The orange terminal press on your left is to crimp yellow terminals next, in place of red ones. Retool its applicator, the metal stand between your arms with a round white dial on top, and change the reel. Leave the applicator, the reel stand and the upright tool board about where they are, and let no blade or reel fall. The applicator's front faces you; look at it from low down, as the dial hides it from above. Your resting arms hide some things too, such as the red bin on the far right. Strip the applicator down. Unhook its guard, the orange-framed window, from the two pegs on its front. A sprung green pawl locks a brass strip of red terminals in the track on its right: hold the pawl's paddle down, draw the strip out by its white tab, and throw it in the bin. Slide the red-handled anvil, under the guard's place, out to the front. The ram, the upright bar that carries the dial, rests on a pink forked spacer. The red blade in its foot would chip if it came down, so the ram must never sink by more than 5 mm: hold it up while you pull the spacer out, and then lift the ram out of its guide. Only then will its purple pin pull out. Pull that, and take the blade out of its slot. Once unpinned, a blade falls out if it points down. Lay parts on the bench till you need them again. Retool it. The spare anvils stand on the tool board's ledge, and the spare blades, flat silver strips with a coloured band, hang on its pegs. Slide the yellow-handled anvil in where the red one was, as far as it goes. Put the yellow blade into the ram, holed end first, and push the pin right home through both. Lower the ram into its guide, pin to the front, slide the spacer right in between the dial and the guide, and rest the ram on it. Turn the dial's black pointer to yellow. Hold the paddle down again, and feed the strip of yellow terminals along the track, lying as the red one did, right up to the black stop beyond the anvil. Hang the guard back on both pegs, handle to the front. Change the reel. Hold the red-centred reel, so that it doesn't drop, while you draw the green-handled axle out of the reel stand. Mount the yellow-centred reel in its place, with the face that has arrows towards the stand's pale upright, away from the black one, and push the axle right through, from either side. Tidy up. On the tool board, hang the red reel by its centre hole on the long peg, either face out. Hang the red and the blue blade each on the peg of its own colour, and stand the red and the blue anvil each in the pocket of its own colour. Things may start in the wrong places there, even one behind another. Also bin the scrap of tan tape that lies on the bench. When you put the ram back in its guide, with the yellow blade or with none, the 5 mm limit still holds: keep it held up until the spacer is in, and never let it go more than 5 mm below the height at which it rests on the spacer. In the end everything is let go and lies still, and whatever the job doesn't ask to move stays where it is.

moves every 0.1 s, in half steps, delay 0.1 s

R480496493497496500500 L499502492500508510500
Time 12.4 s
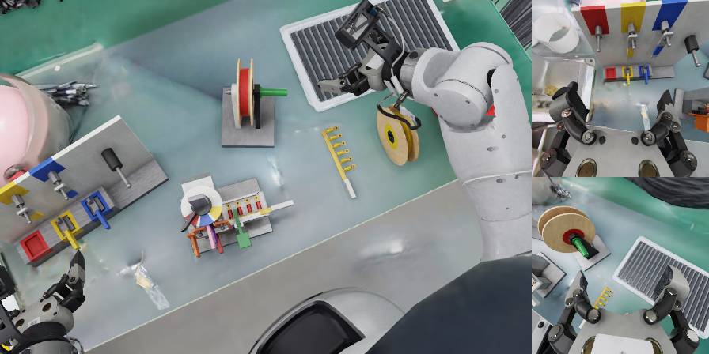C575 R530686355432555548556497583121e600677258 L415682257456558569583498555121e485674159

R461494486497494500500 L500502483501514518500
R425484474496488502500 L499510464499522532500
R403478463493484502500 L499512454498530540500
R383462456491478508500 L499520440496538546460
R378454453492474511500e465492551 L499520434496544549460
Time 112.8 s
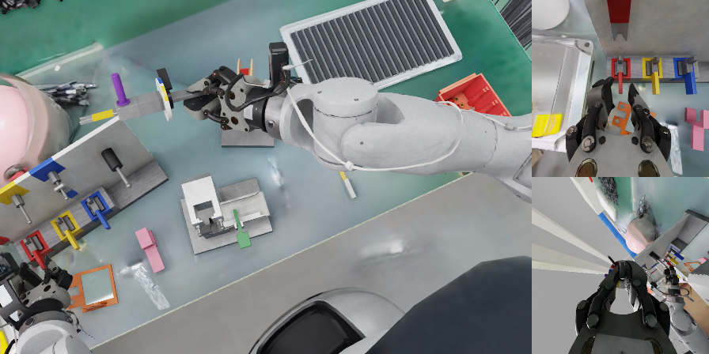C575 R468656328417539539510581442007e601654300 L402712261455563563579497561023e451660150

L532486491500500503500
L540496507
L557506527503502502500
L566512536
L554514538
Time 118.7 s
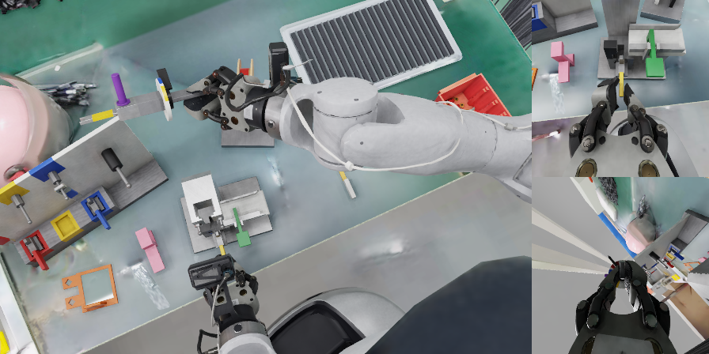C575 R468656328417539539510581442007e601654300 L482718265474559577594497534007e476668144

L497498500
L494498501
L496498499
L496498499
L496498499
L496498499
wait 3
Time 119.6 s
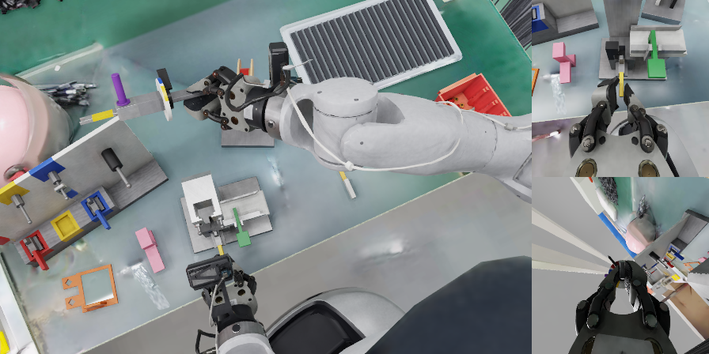C575 R468656328417539539510581442007e601654300 L481718265474558577594497534007e476668144

hold
L500500503499502502493
L499500504
L497500508
L500502507
L498502509
L499500512
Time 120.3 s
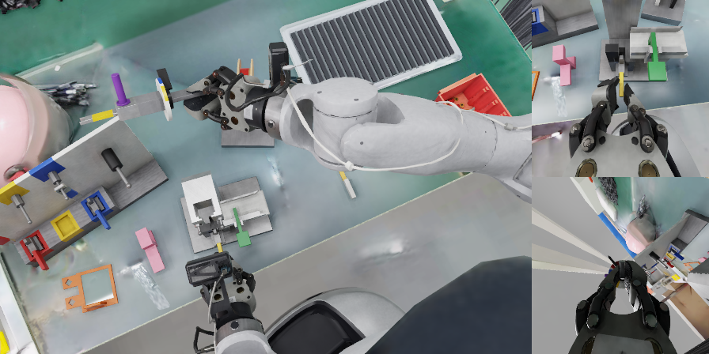C575 R468656328417539539510581442007e601654300 L481718266475559577594498533007e475668145

L498500513
L497502515
L497502510
L497500510
L498500513
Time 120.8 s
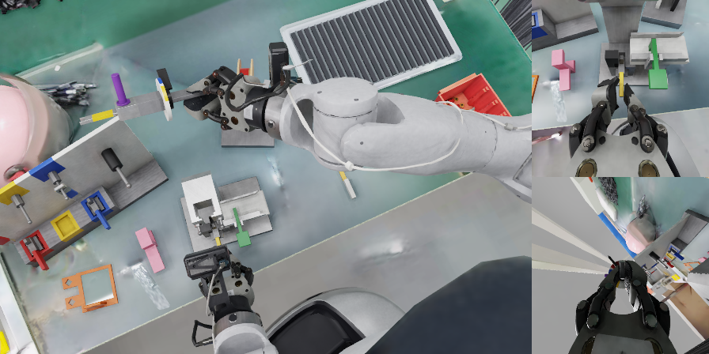C575 R468656328417539539510581442007e601654300 L480718269475559577594498533007e475669147

L497502510
L497502510
L497502510
L499500512
L497500510
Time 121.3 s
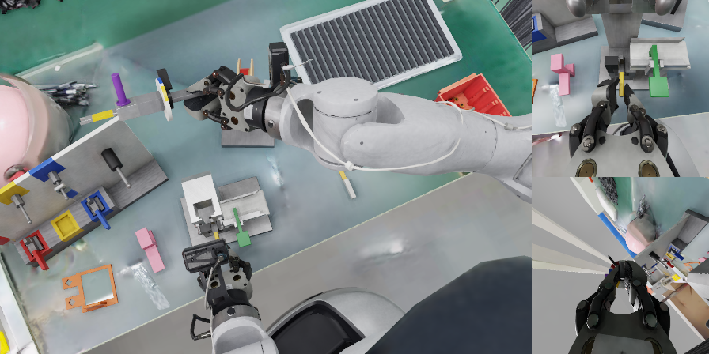C575 R468656328417539539510581442007e601654300 L479718271475559577594498533007e475670149

L500502507
hold
L500500500
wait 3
L500500500500500500514
L500500500500500500513
L500500500500500500511
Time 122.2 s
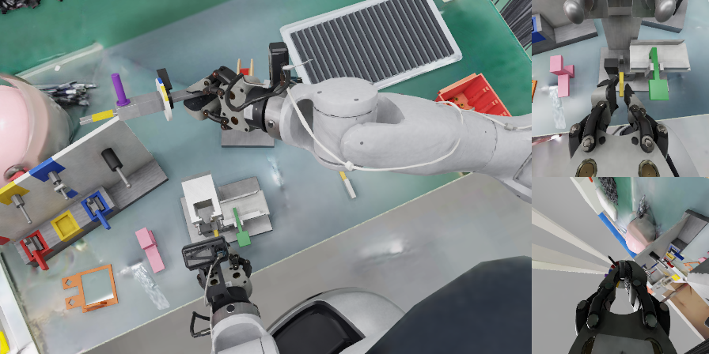C575 R468656328417539539510581442007e601654300 L479718272475559577594498533013e475670150

hold
L505490484
L511480468
L508480456497500498500
L504482454494498498500
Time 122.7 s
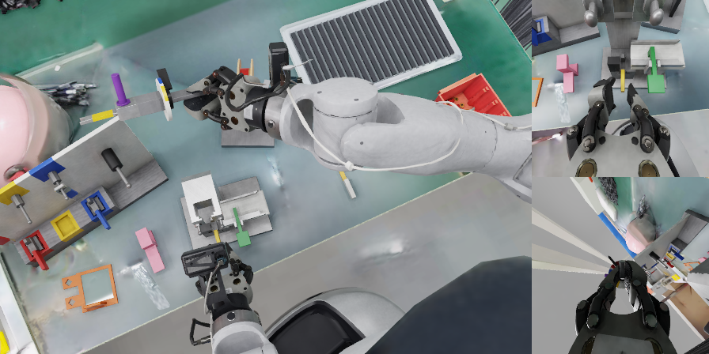C575 R468656328417539539510581442007e601654300 L480715268475559577594498533019e475669147

L476492462490496497500
L453504473486494495500
L417516484480492493523
L399524492479490492523
L392522498479488495515
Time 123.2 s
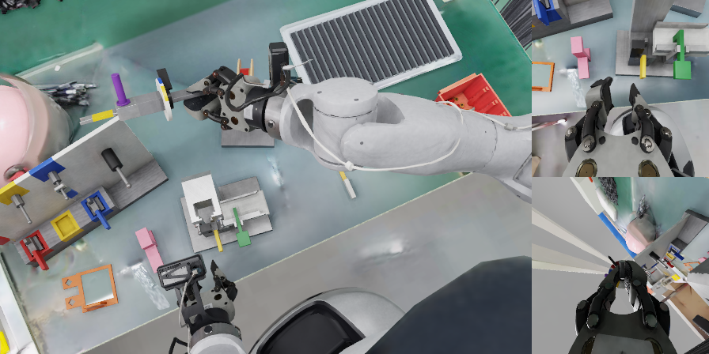C575 R468656328417539539510581442007e601654300 L470716260476570567593497537033e470666144

L405522494479490495500
L429514495485492497500
L443508493488494499500e489500512
L474506495494498498500
L490502500
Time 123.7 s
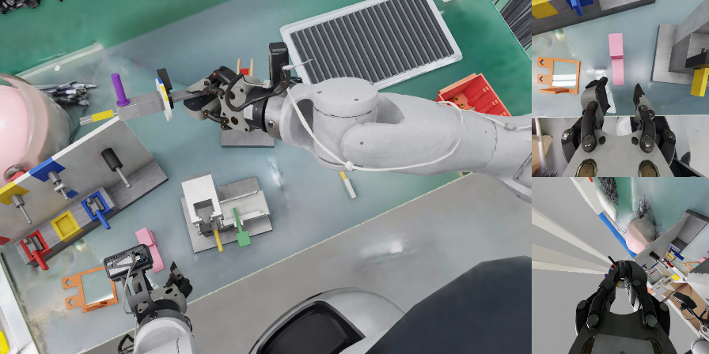C575 R468656328417539539510581442007e601654300 L453719258474579555590499543041e464666148

hold
hold
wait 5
L496514509500496500500
L491528518500490500500
L491532523500492500500
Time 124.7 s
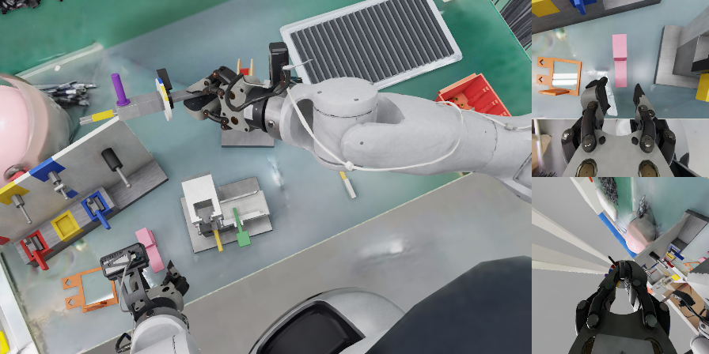C575 R468656328417539539510581442007e601654300 L452721259473579555589499545041e464667149

L491528523
L492516514500500500460
L497504508500500500460
L500498503500500500471
L500498503500500500477
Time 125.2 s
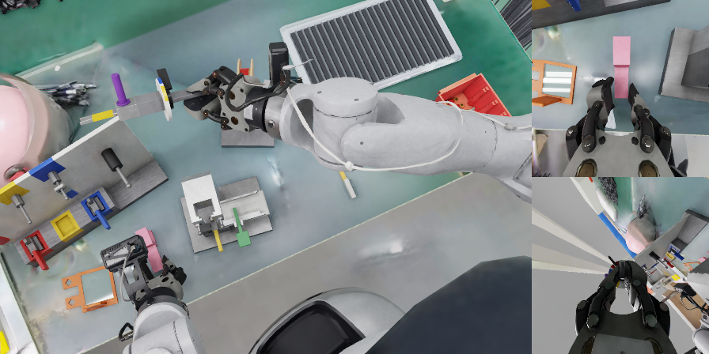C575 R468656328417539539510581442007e601654300 L450726262472580554588498548023e466669153

L500498503500500500477
L500498503500500500477
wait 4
R498492493510494500493
R495486486520486500493
R493478475537474500493
R493472470550468500494
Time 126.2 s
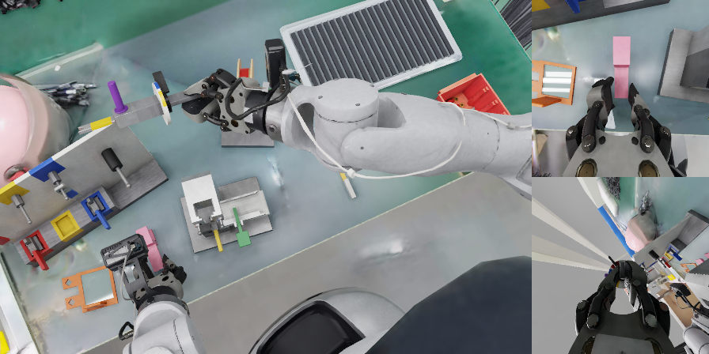C575 R467654325414535537514586452007e602652301 L450725262472580554588498548023e466669154

R493472465558462498493
R493470465561458498493
R498472469562458496493
R500472473564460495494
R503470472564462495494
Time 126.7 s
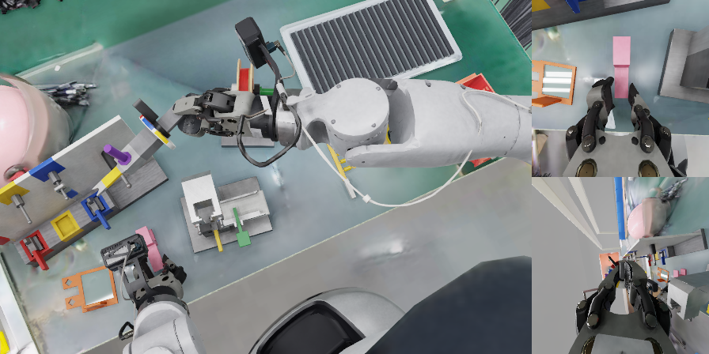C575 R466647313404520517522597509007e608643305 L450725262472580554588498548023e466669154

R503468472564460495494e508466516
R505468469565460493494e504468515 L500480500
R507466470562460493494 L500462500
R506464465563460492494 L501448498504500491490
R506464465564462490494 L501450496506498482490
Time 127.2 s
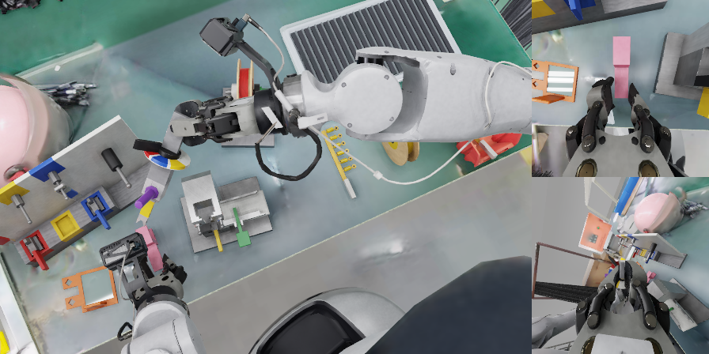C575 R468642303403524492512573567007e608634310 L451721262474580554588497548023e465669154

R508462456563460492494 L511454486507492463490
R508462452563458492494 L527460477509490447490
R508466449561460488494 L539460467512490437490
R508468446558462488494 L551462461515490432490
R505476449550466492494e458480516 L564460453518496429490
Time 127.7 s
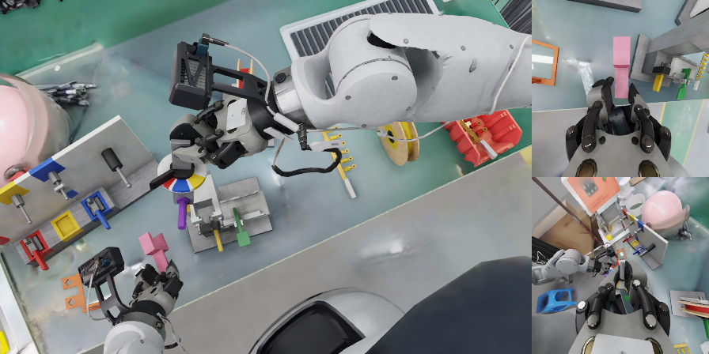C575 R472638292413544477487526596007e603625315 L462709258506580560575456550023e469668148

R503486455543470492494e461486513 L575458449521502428490
R501498468529478494494 L576450457523508432490
R498504479521484498494 L578442465525512436490
R500530490512492497494 L563436492530506443490
R499546494506496499494 L551434512533500445490
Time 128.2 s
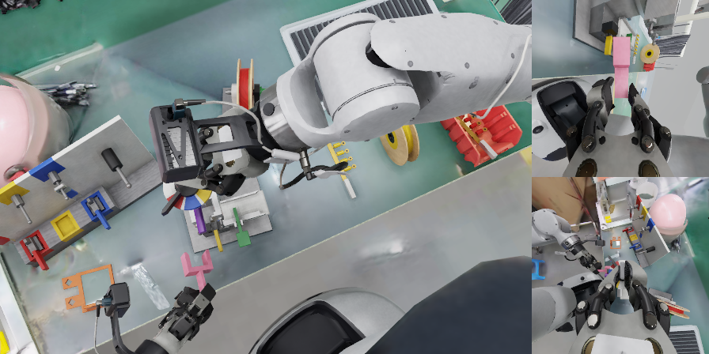C575 R474638285421556475469499595007e597622317 L483693250552547571536412531023e483667140

R501560496 L534438528533496452490
R503568500 L519446534530492460490e525508516
R503560500 L509460532524492471490e512504511
R501552498 L508474523518494479490
R500530500 L503486512508496489490
